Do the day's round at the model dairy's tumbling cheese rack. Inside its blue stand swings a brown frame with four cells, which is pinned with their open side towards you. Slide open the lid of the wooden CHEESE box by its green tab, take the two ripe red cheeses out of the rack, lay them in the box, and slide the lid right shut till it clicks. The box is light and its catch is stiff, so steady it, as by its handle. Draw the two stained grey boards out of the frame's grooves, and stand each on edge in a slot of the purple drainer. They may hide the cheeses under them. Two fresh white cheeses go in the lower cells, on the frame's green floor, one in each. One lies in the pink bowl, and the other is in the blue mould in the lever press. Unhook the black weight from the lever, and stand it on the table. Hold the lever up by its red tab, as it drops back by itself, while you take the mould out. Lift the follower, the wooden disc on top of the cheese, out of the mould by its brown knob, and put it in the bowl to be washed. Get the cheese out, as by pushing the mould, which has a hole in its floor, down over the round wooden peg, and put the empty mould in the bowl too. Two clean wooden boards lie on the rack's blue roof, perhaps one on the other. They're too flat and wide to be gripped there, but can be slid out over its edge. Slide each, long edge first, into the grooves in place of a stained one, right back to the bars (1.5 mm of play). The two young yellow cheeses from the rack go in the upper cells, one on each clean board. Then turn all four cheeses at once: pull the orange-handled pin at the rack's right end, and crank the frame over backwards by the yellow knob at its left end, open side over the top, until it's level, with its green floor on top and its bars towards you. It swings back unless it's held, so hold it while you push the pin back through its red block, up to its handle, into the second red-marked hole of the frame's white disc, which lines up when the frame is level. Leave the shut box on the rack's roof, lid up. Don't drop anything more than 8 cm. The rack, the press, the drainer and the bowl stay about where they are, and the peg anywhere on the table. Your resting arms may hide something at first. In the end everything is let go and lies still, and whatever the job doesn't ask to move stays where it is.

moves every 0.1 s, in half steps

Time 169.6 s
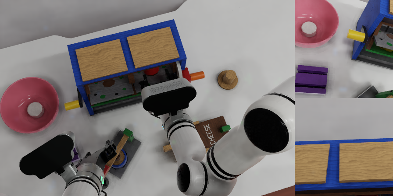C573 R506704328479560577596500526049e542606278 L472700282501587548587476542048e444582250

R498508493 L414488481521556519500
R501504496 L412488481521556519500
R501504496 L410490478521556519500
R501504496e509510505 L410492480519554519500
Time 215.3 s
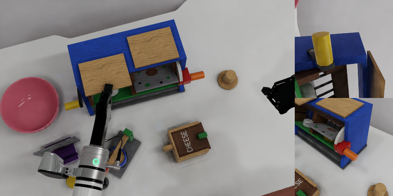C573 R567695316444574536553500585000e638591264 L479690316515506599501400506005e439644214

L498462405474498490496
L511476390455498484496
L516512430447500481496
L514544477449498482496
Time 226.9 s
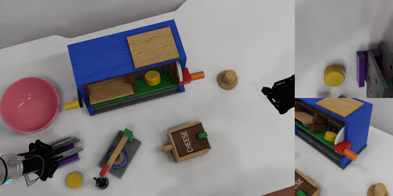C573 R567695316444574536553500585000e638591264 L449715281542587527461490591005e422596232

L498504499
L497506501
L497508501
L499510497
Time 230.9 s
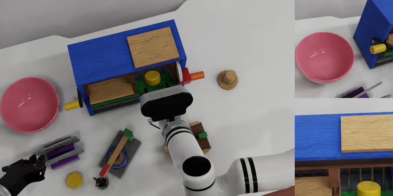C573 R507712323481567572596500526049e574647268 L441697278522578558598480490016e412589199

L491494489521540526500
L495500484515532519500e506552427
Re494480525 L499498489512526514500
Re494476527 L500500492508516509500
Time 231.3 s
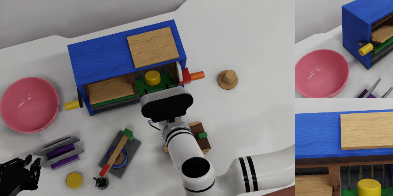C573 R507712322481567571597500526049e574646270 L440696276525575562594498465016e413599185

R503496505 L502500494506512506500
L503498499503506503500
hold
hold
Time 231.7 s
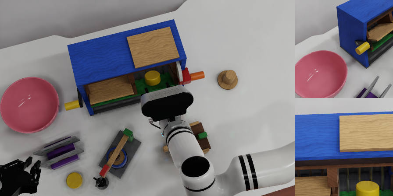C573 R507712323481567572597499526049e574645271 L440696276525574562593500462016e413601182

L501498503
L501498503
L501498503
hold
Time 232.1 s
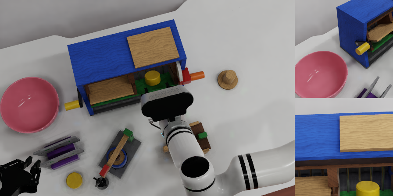C573 R507712323481567572597500526049e573644271 L440696276525574562592500462016e413601182

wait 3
R495510515
R491518529
R488526538
R484530539
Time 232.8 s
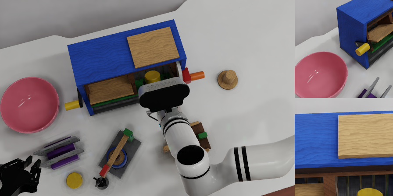C573 R506716329481567572597499526049e571643272 L440696276525574562592500462016e413601182

R489524530e477482514
R490514518e481480515
R494502513500498500477
R498500506500500500477
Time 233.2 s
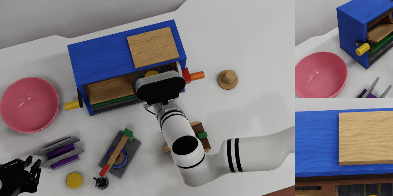C573 R504719333481567572597500526040e568641274 L440696276525574562592500462016e413601182

R499502502500500500486
R500502500500500500488
R500502500500500500488
R500502500500500500488
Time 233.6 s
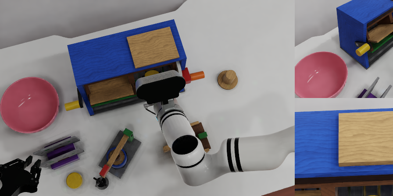C573 R504719333481567572597500526040e568641274 L440696276525574562592500462016e413601182

hold
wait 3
R502492486
R506482475
R511470464
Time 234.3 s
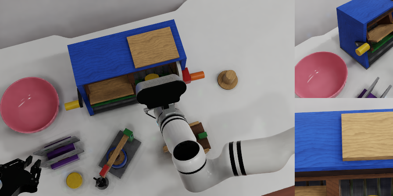C573 R505716329480567571596500526040e570641274 L440696276525574562592500462016e413601182

R518464457
R504452459501498503490e508482521
R493442468501496504490e502472528
R461426484501488504490
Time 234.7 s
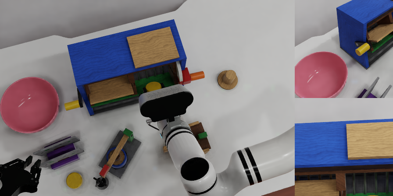C573 R504706321477567570596502529040e571638277 L440696276525574562592500462016e413601182

R438422489498484508490
R418454489499486510490
R410492486500490506490
R416516482499490504490e439484487
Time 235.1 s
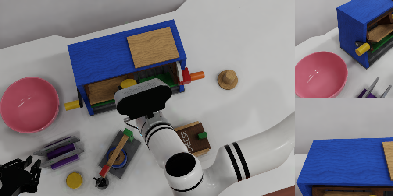C573 R490699320469566568593507536040e565634279 L440696276525574562592500462016e413601182

R425520485499492504490e445482489
R451522508499494502490
R465526518
R484524524
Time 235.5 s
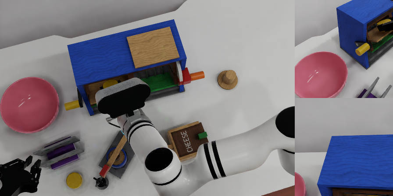C573 R479704321465566566591509540040e557632277 L440696276525574562592500462016e413601182

R487520521
R491514514e484484503
R494510511e486482506
R495500509500498500514
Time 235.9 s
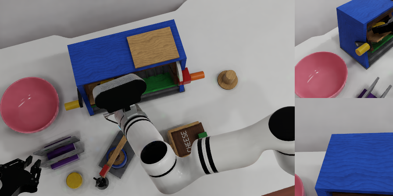C573 R477707324464566566591509540041e555630276 L440696276525574562592500462016e413601182

R501498504500500500508
R499498502500500500505
hold
hold
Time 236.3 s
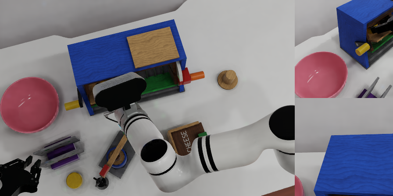C573 R477707324464566566591509540048e555630277 L440696276525574562592500462016e413601182

hold
hold
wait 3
R504492489 L511510491501502498534
R507486477 L522522482501504498534
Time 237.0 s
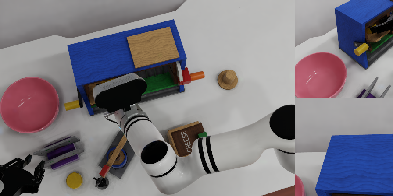C573 R478706323464567566591509540048e556629278 L441697275526574562592501461036e414603181

R534472471501494498500 L544548461501504498523
R561460473501490496500 L560564448503508499506
R597458493502484494500e596456562 L574572439501508496500
R616460503500478494500e623440564 L572574443501506496500e533566462
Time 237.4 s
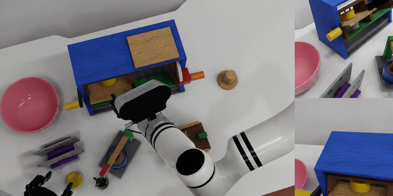C573 R487699316459567562587508549048e566625285 L452708266530573562590501456050e417611176

R632472514500480494500 L570568457501508498500
R631484512502480494500 L568560471499504496500
R632494508500480494500 L558542495501504498500
R630496505500482494500 L551532510501504498500e501530538
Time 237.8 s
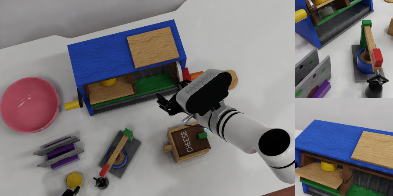C573 R516695316452570553577504564048e599612290 L466721260534573560587500451050e421621176

R632498506500482494500 L531516522504506501500e500522534
R632500501500480494500 L523512514e500514525
R634500502500480494500 L513506506
R634502500500482494500 L505500504
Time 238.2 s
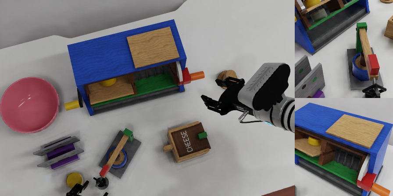C573 R540695316446571545565502576048e623600280 L470723262535572560587500450050e420624182

R625502502500484492500
R618506497499484491500e571470422
R596506495497486495500
R583510490497490495500
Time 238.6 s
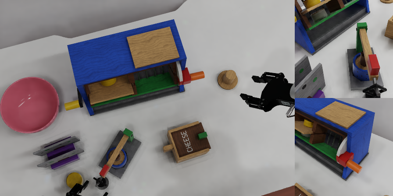C573 R560694317443573538556500583048e637594265 L470723262535572560587500450050e420624182

R556510488497494495500
R540508492499496497500
R518502497
R508506494
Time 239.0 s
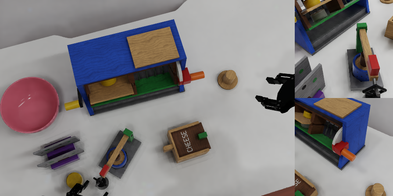C573 R567695316444574537554499584048e641595260 L470723262535572560587500450050e420624182

R497504495
R499502496
R499502497
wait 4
L504510508e509516499
L510518516e512524508
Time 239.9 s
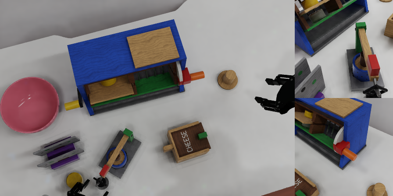C573 R567695316443574536554500584048e641595260 L471724263535572560586501449050e421625182

L514524521
L515528526
L512522521
L510514514
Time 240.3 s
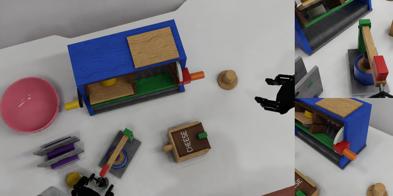C573 R567695316443574536554500584048e641595260 L473729267535572560587500450050e423630185

L505506506502502501468
L501502503502502501468
L500502500500500500478
L498502499500500500487
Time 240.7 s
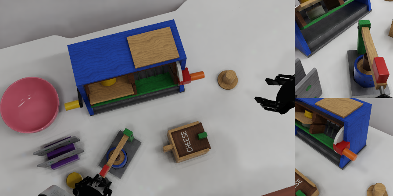C573 R567695316443574536554500584048e641595260 L474729268535571560586500450032e424631185

L498502499500500500487
L498502499500500500487
hold
Le496496507
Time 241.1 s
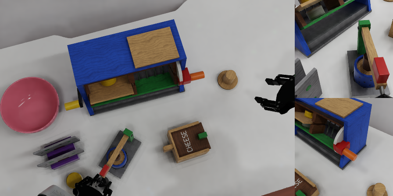C573 R567695316443574536554500584048e641595260 L474729268536571560586500450032e424632185

Le495496509
Le495496509
hold
hold
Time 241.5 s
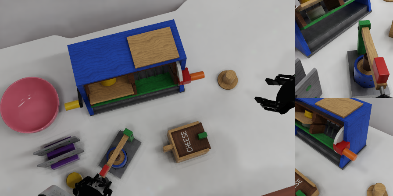C573 R567695316443574536554500584048e641595260 L474729268535571561586500450032e424631185

hold
hold
L499488497
L499476497
L488478484
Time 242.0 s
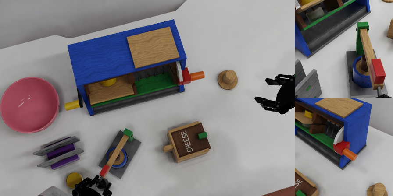C573 R567695316443574536554500584048e641595260 L474727267535572560586500450032e422629187

L476486469
L476504457
L483512461
L494526479
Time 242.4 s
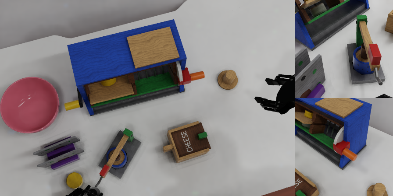C573 R567695316443574536554500584048e641595260 L469728260535571561586501449032e427630174

L500538492
L504534499
L505528497
L504514499498498499517
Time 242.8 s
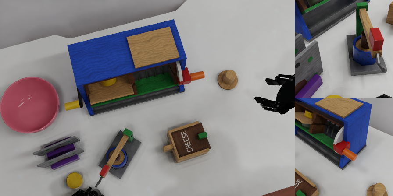C573 R567695316443574536554500584048e641595260 L469733260535571561586501449032e433636172

L503506499498498499517
L501502498498500499513
hold
hold
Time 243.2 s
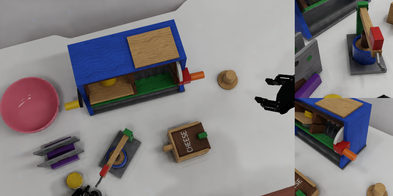C573 R567695316443574536554500584048e641595260 L469734260535571561587500450048e434637172

hold
hold
hold
hold
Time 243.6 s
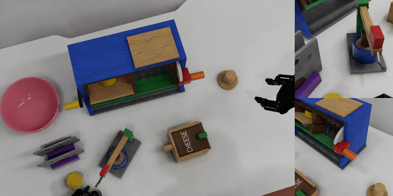C573 R567695316443574536554500584048e641595260 L469734260535572560587500450048e433636172

hold
hold
R482506490500498500510 L495484490
R462514482498498499510 L488470479
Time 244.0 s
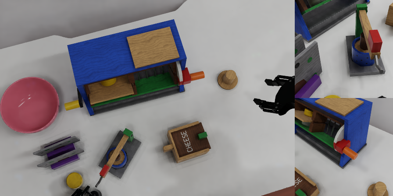C573 R566697314444575536554500584053e639596262 L469732259536571560586499450048e432634171

R420520467500494500507 L479456468
R397524461502490501500 L477440466
R378524455501488503500 L489430488504500499485
R378528455501490503500 L502428507507500498485
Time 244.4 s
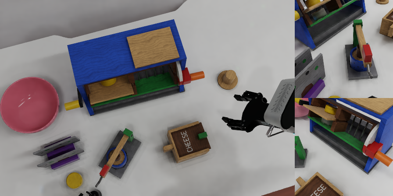C573 R547704306443575533549499587057e628601276 L467719256536570562586500449039e427625167

R373530450499488502500 L516436535508498496490
R376532447499488502500 L525448548509500497500
R376530447499490502500 L525466554509502497500
R381536444497490501500e378554541 L523484547507500498500
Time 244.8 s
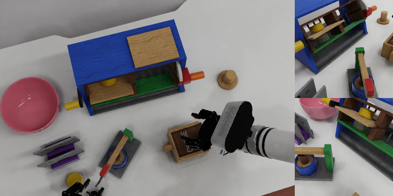C573 R523711296441575529544500590057e609612287 L472710264538565565586500450033e422621172

R379536443497490501500e372550527 L518492535
R379534445500488500500 L515494526
R390532444498490499500 L504498514
R399530447498492499500 L498498506e503504497
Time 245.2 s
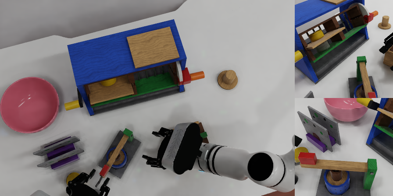C573 R500718287440576525538500593057e585621289 L474709269538564566586502449033e419620179

R418524455500492500500 Le506506489
R434520463500492500500 L500500500498496493500
R455514475
R468508482
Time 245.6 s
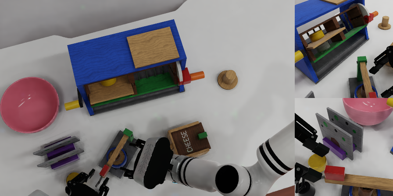C573 R488722281439576523534499594057e573626286 L474709269539564566586500449033e420621178

R485506489
R495502496
hold
hold
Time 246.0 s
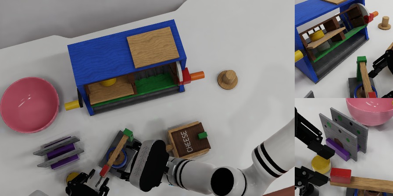C573 R487722280439576523534500594057e571626286 L474709269539564566586500450033e420621178

hold
R492510504 L507512513
R483522507 L514524523499498502500
R475530505 L517522526
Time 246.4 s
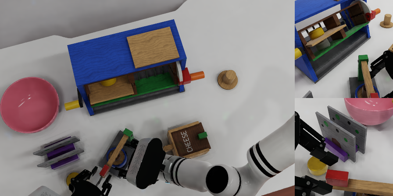C573 R485725282439576523534499594057e570628284 L475712271538564566587500450033e420624181

R472532502 L514516523
R479526500 L506510514502500501477
R486518498 L503502505500500500477
R492508498497498501480 L500498500500500500485
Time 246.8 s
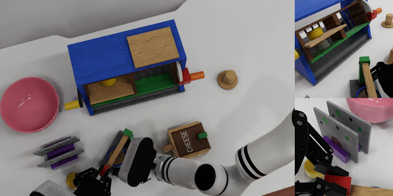C573 R481730282439576523534499594054e567631282 L477714273538564567587500450012e421626184

R497502497497498501480
R500500500500500500488
R501500503500502500489
R501500503500500500489
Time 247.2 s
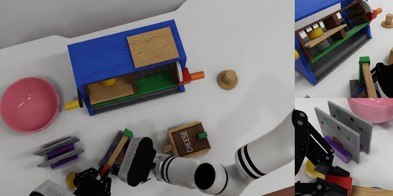C573 R481730282438576522534500594050e567631282 L477714273538564567587500451012e421626184

R501500498500500500489
hold
hold
hold
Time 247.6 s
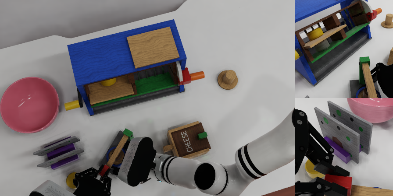C573 R481730282438576522534500594050e567631282 L477713273538564567587500450012e420625185

hold
L503488505
L504474508
L507462513
L507458517
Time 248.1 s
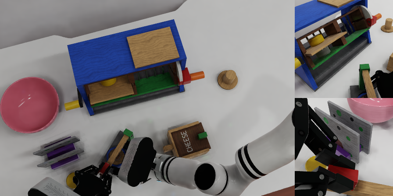C573 R481730282438576522534500594050e567631282 L478708275538564567587500451012e418621188

L508466515
L507476513
R500490500 L502490507
R500482500 L501496504
